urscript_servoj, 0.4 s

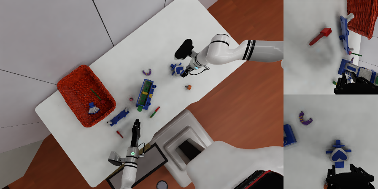R joints 64 82 25 59 92 -62 200, 393 -238 57, 4 0 -100, 27 -96 1, 47. L joints 15 -98 -71 -94 -89 37 -215, 331 147 65, 58 -60 -55, 57 -19 80, 22. Camera 381 80 825, 8 -6 -100, -61 -79 0
servoj([1.1155, 1.4249, 0.4446, 1.0293, 1.6038, -1.0824, 3.4966]) # right
rq_move(60) # right
servoj([0.2697, -1.7041, -1.2393, -1.6401, -1.5536, 0.6453, -3.7454]) # left
rq_move(166) # left

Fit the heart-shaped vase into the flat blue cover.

servoj([1.1137, 1.4288, 0.4466, 1.0302, 1.6079, -1.0813, 3.4955]) # right
servoj([0.2106, -1.7071, -1.3057, -1.5763, -1.5060, 0.6605, -3.9127]) # left
rq_move(168) # left
